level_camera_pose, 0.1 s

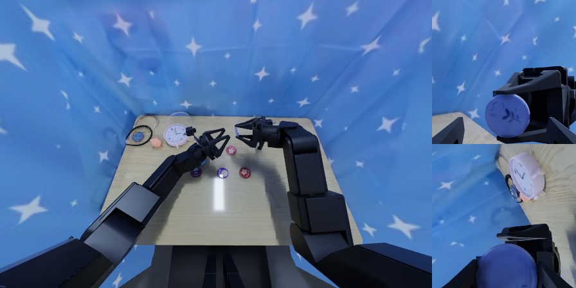R 87 419 298, -86 36 35, 15 84 -51, 43. L 34 423 286, 80 -40 45, 21 -51 -83, 61. Base. Camera 613, 1 87 50, 100 -1 0
R522605324414536535515584449043 L508606322580460545521449417061 B500500500

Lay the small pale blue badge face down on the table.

R530608325420547538523581447000 L507609319584470546527450418062
